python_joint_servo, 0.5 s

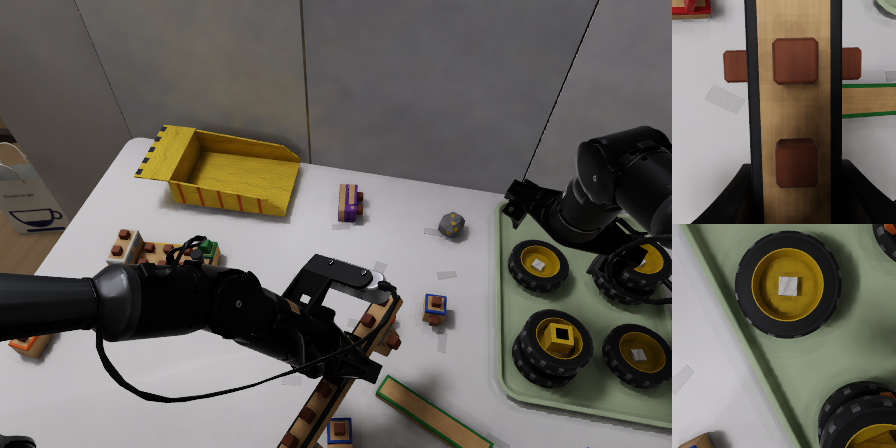R joints 19 108 -87 -13 57 49, 426 -202 164, 32 -6 -95, -41 -91 -8, 99. L joints -44 88 -43 -38 21 8, 221 28 127, 21 -52 -83, -38 -83 42, 31. Camera -20 -9 693, 61 14 -78, 22 -97 0
right.servo_j([0.333, 1.881, -1.524, -0.227, 1.001, 0.861])
right.gripper.move(0.099)
left.servo_j([-0.763, 1.541, -0.758, -0.661, 0.368, 0.137])
left.gripper.move(0.031)

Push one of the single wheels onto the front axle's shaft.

right.servo_j([0.311, 2.133, -1.745, -0.262, 1.077, 1.011])
right.gripper.move(0.100)
left.servo_j([-0.772, 1.527, -0.745, -0.646, 0.343, 0.097])
left.gripper.move(0.000)
